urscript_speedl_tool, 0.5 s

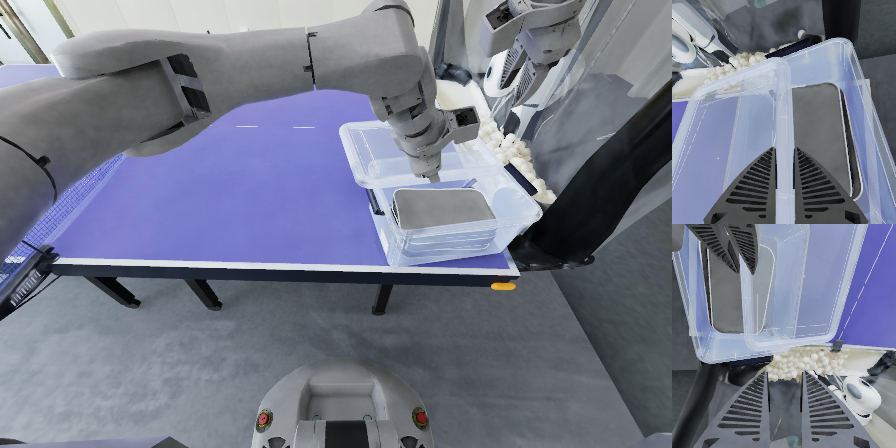R 363 238 571, 28 86 42, -24 -37 90, 43. L 239 413 524, 45 79 43, 14 41 -90, 22. Base. Head 0 49. Camera 650, 0 75 66, 100 0 0

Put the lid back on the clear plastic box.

speedl(in_tool([0.000, 0.000, 0.000, 0.00, 0.00, 0.00]), a=5) # right
rq_move(162) # right
speedl(in_tool([0.000, 0.000, 0.000, 0.00, 0.00, 0.00]), a=5) # left
rq_move(255) # left
set_base([-0.050, -0.006, 0.004])
set_head([0.00, 0.00])
